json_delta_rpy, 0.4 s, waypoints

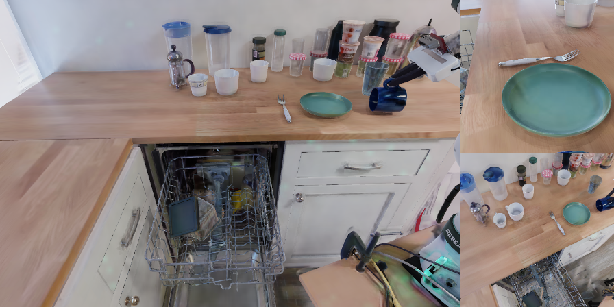R 488 -223 117, 38 70 -60, 88 -48 0, 20. Camera -136 579 470, 76 -26 -60, -34 -94 -2

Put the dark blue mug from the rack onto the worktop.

{"arm": {"position": {"x": 3.1, "y": -3.2, "z": -4.0}, "rotation": {"roll": -2.7, "pitch": 1.4, "yaw": -1.2}, "grip": 0.37}}
